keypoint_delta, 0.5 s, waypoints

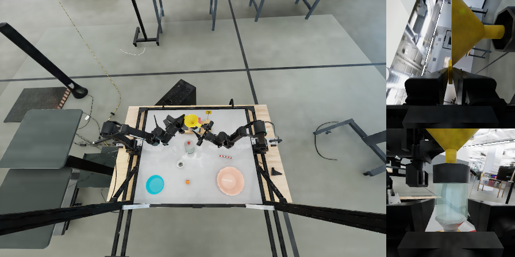R -6 841 396, -85 -14 51, 53 -17 83, 48. L -76 738 428, 61 -15 78, 21 98 2, 6. Camera 1026, -2 91 42, 100 3 0

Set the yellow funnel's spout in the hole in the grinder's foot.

R500500500523493535478507465 L502510500499493500501504501
